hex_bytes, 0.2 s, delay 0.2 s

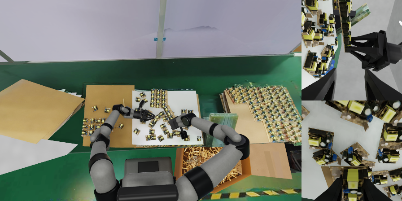R 174 1081 311, -10 97 24, -90 1 -43, 23. L 28 1075 353, 99 2 -11, 3 -100 2, 35. Camera 1163, 1 91 40, 100 -1 0

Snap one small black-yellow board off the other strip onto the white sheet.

8718437C47EC803790FFF8007FA80A800800800987
